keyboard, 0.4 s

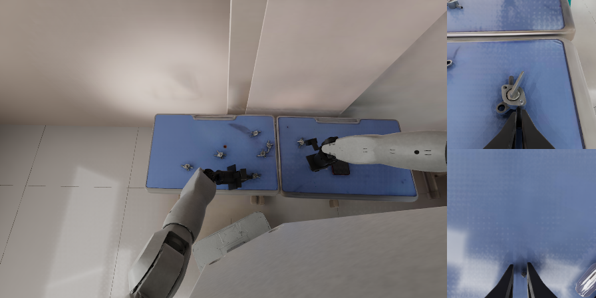R 406 962 264, 1 100 -7, 96 1 27, 13. L 117 969 218, 89 45 9, 6 9 -99, 5. Base. Head -26 70. Camera 975, 0 94 34, 100 0 0

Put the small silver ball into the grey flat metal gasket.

R> a4 s1 x13 L> x3
